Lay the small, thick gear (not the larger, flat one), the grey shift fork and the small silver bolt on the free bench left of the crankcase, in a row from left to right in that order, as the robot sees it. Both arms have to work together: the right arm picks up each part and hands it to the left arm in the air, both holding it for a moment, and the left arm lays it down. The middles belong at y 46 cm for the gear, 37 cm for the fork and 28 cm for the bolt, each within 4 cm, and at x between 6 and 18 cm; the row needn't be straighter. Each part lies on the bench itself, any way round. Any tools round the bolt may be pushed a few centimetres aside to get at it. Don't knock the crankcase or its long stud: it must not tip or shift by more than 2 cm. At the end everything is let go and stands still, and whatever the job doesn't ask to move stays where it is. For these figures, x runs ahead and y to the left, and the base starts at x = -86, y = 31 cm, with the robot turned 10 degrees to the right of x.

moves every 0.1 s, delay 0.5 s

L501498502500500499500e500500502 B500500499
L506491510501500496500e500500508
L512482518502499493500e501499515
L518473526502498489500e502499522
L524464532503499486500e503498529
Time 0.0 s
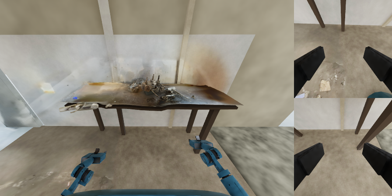C529 R607692389504565576600498497073e609656257 L397710373501568573600499500072e393659242 E500530

L530454536504500483500e504496533
L538445538504501480500e504494539
L544434540504503479500e505491543
L550423537504506478500e505488547
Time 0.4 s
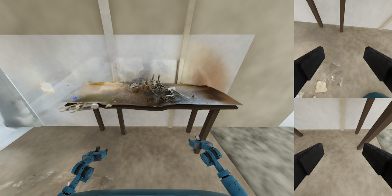C529 R607693390503565576600498498073e611657258 L401705376505568574599488504072e395660244 E500530

L556412532505509477500e505484548
L560402526505511477500e506481550
L562393516506514477500e506477550
L562388503507518479500e506474549
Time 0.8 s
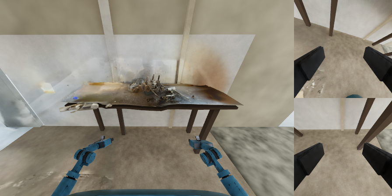C529 R607693389503565576600498498073e611657258 L418683391525560576591459502072e397657260 E500530

L560385491507520482500e507470548
L555384478508521484500e507468546
L550389465509522486500e506467542
L545396454509523489500e505465539
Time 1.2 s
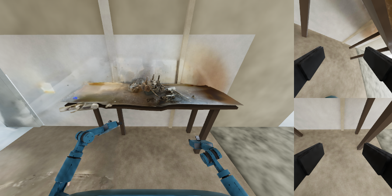C529 R607693389503565576600498498073e611657258 L444642402556540572569430485072e400649280 E500530

L537407447509523492500e505464536
L529417442510522495500e505465532
L522430441510520497500e505467527
L517443443509518498500e504470523
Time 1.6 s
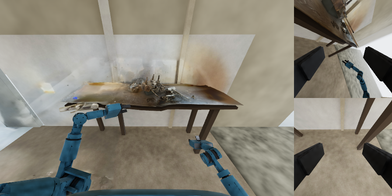C529 R607693389503565576600498498073e611657258 L468594392584515552540418459072e403637299 E500530

L511455449508516499500e503474518
L507467457507513500500e502478514
L504478470505508501500e501484510
L503487482503505500500e501490506
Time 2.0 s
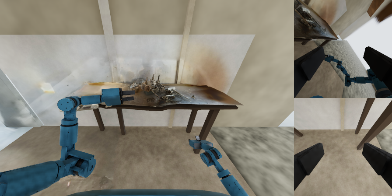C529 R607693389503565576600498498073e611657258 L482558367598501521514422439072e405623312 E500530

L501495493e500497502
hold
hold
hold
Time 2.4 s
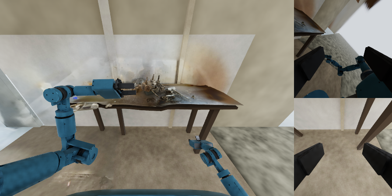C529 R607693390503565576600498498073e611657258 L486543349600500502501428431072e406614318 E500530

hold
R498499501500500501500e500500502
R492496504499502505500e500498508
R484492507497503509500e501496516
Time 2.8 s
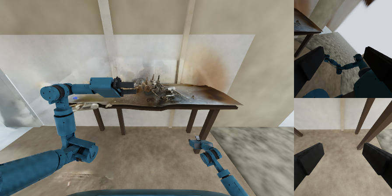C529 R607693390503565576600498498073e611656259 L486542347600499500499428430072e407613319 E500530

R476487509495504512500e501494523
R468482510493505516500e501491529
R461478510492506518500e502488534
R458474507490506518500e502484538
R455471502487505517500e502481541
R453467497485505516500e502477544
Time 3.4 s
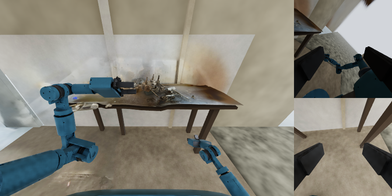C529 R600690391498569572599511493073e611655265 L486542347600499500499429430072e407613319 E500530

R456464491484505513500e502474543
R459463483482505510500e502471543
R466462477482505507500e502468541
R475462473482505503500e502466538
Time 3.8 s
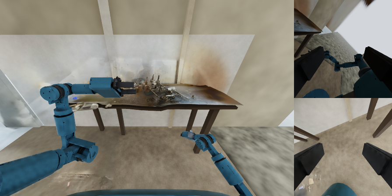C529 R582681393483579559591535479073e612648280 L486542347600499500499429430072e407613319 E500530

R483463469482504499500e501464537
R492464468484504495500e501464533
R501465470486505492500e501464529
R506468471488505491500e501467525
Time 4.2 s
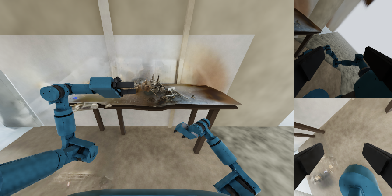C529 R564666384473589537582542460073e612636298 L486542347600499500499429430072e407613319 E500530

R512471475490505490500e501469521
R514474479492504490500e501473517
R513478484495503491500e501478513
R510484490497502493500e501484509
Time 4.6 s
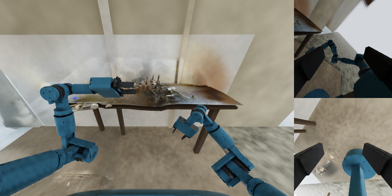C529 R560651369481597514580524445073e613621312 L486542347600499500499429430072e407613319 E500530

R506491494498501496500e500491505
R502496498e500497502
hold
hold
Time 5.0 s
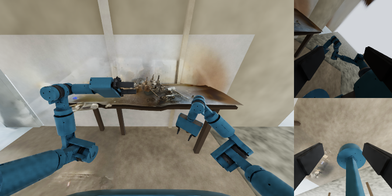C529 R565640359496600502578504438073e613610319 L486542347600499500499429430072e407613319 E500530

hold
hold
Re511491502
Re522480504
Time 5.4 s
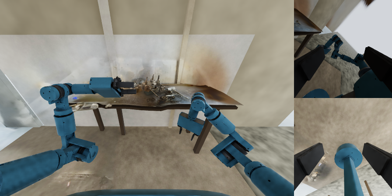C529 R567637358500600500578500437073e615605322 L486542347600499500499429430072e407613319 E500530

R503500501e524476505
R503500501e523474504
R502499501e519476504
R503499501e514477500
R502500501e512476498
R502498500e510473497
R501497500e509474497
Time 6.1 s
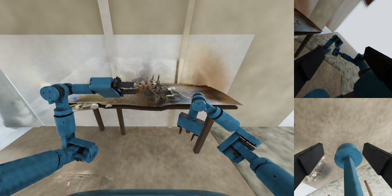C529 R566637357499600500578500437073e621598323 L486542347600499500499429430072e407613319 E500530

R501498500e508473497
R502498500e508473498
R502498500e506474498
R501497500e505474498
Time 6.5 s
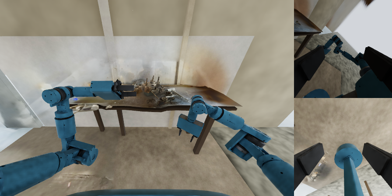C530 R567642356500600500576500435073e627591320 L486546347600499497497429430072e406616319 E500530

R501498499e504474499
R501497499e504474499 L500498501
R501497500e503474499
R501498500e502474499 L500498500
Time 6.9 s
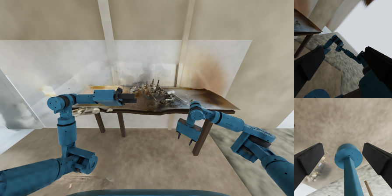C530 R569652358500600500578501437073e632591323 L488556347600499500499429430072e409623312 E500530

R501498500e501474500
R501498500e500475500
R501497500e500475500 L500498500
R501497500e499475500
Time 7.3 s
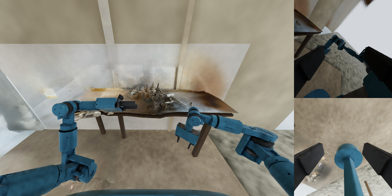C530 R568662357500600501578501437073e634591321 L488566346600499500499429429072e409630305 E500530

R501497499e499475501 L500498500
R502498500e498475501
R501498500e497476501
R501498500e497482501
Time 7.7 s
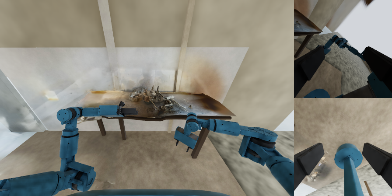C531 R562675354500600501579501438073e629594319 L483579342600499501500429429072e404638294 E500530

R501497500 L500498500
hold
hold
hold
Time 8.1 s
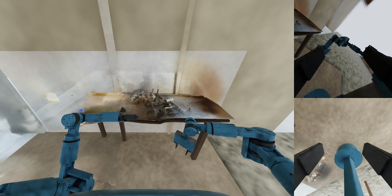C529 R573682357500600501577500436073e637593320 L493587347600499498498429429072e413641296 E500530

R498496500e499501500
R493486502501499500500e497506499
R489475503502497500500e493512498
R488466503502497500500e491517497
R490461503e488521496
R496461501e487523494
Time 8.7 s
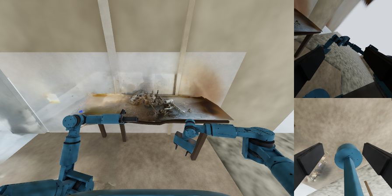C530 R568689353500600500577500436073e631599317 L488594343600499498498429430072e407648291 E500530

R502465498499501501500e488523493
R507472495498503501500e490521493
R507479495498503502500e492517494
R505489496e496510496
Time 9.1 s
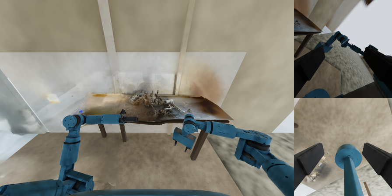C530 R565675355501600503579501438073e628605315 L488594343600499498498429430072e407648291 E500530

R502496498e498504498
hold
hold
hold
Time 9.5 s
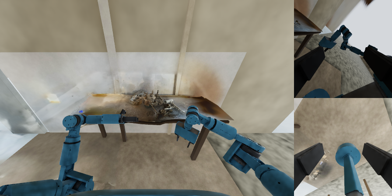C530 R566659361500600501577500436073e623610321 L486591350600499499499429430072e407644297 E500530

hold
B505500500
B510500500
B515499500
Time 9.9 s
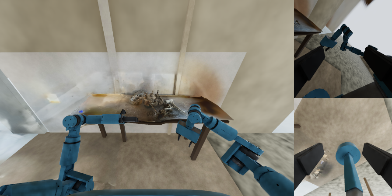C530 R567658361500600501577500436073e622612321 L486591350600499499499429430072e407644297 E500530

B518499500
B519499500
B519499500
B519499500
B519499500
B519499500
B519498500
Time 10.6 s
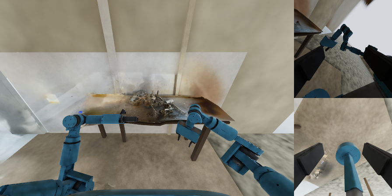C530 R566655358500600501577500436073e621609317 L486588348600499499499429430072e406641295 E500530

B519498500
B519498500
B519498500
B519499500
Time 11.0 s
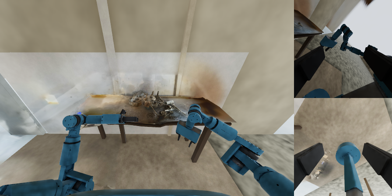C530 R570653357500600501576500435073e624607316 L489586347600499498498429430072e409639295 E500530

B519499500
B519499500
B519499500
B519498500
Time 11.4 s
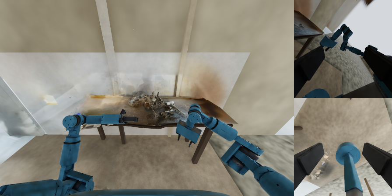C529 R570654361500600501576500436073e625608320 L489587351600499498498429430072e409641298 E500530

B519498500
B519498500
B519499500
B519499500
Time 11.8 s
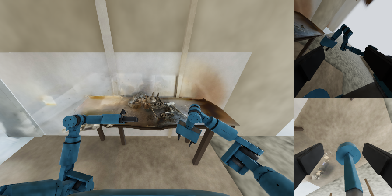C529 R566655360500600501577500436073e621609319 L486588349600499499499429430072e405641296 E500530

B519499500
B519498500
B519498500
B519498500
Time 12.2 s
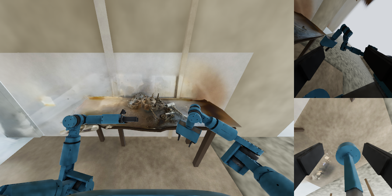C530 R567656359500600501577500436073e622610319 L487589349600499499499429430072e407642296 E500530

B519499500
B519499500
B519499500
B519499500
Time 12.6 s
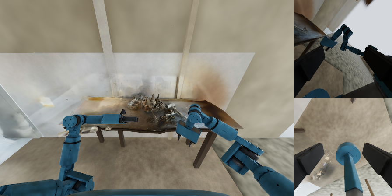C529 R568656359500600501577500436073e622610318 L487589348600499499499429430072e407642296 E500530

B519498500
B519498500
B519498500
B519498500
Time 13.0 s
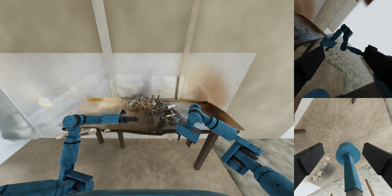C530 R569655360500600501577500436073e624609319 L488588349600499499499429430072e409642296 E500530

B519499500
B519499500
B519499500
B519499500
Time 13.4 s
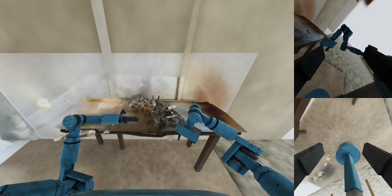C529 R566657356500600501576500436073e621611315 L486590346600499498498429430072e406643293 E500530

B519498500
B519498500
B519498500
B519499500
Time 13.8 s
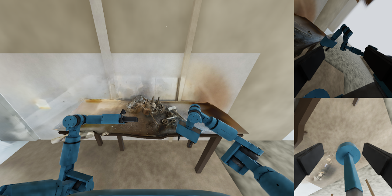C529 R568654359500600501577500436073e624608319 L488587348600499499499429430072e408641295 E500530

B519499500
B519499500
B518498500
B518498500
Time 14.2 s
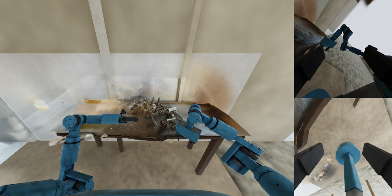C529 R565653359500600501577500436073e620607319 L484586348600499499499429430072e404640295 E500530

B518498500
B519499500
B519499500
B519499500
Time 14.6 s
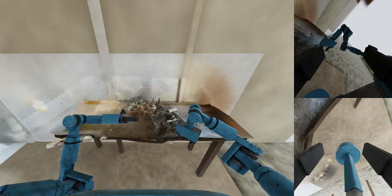C530 R572655358500600501577500436073e627609317 L492588347600499499499429430072e412641294 E500530

B519499500
B519498500
B519498500
B519498500
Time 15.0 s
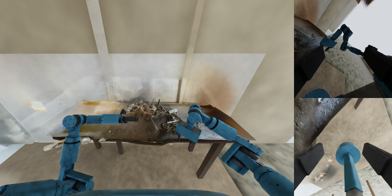C530 R567652360500600501577500437073e623606320 L487585349600499500499429430072e407638295 E500530

B519499500
B519499500
B519499500
B519498500
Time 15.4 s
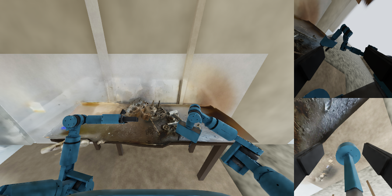C530 R568657357500600501577500436073e623611316 L487590347600499498499429430072e407644294 E500530

B519498500
B519498500
B519499500
B519499500
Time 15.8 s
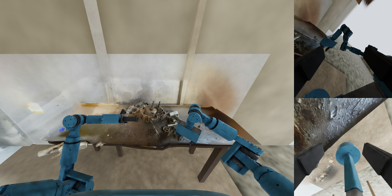C528 R566652359500600501576500435073e621606317 L485585349600499497498429430072e405638297 E500530

B519499500
B519499500
B519498500
B519498500
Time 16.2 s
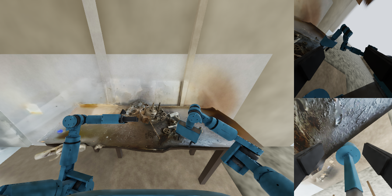C530 R568656359500600501577500436073e623610319 L488589348600499499499429430072e408642295 E500530

B519498500
B519498500
B519499500
B519499500
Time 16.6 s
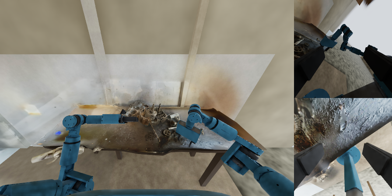C530 R568657358500600501577500436073e623611317 L487590347600499499499429430072e407643294 E500530

B519499500
B519499500
B519498500
B519498500
